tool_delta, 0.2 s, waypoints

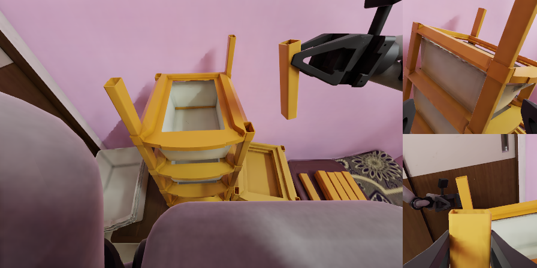R 152 85 254, -100 -3 1, 1 18 98, 32. L -275 246 174, 66 -14 73, 68 -29 -67, 89. Base. Camera 721, -1 72 69, 100 1 0

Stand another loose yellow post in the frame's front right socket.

R498494523506502498489 L500500500500500500501 B500500500
